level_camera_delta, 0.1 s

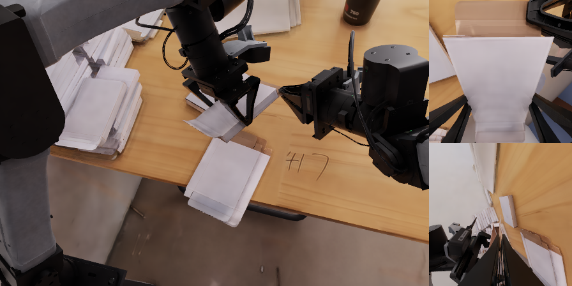R 86 447 330, -64 40 66, 16 90 -40, 5. L -17 444 297, 27 90 -33, 62 -43 -66, 87. Camera 558, -9 88 46, 100 10 0

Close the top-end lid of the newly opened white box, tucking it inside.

R503503501499503500499 L500500500500500500497
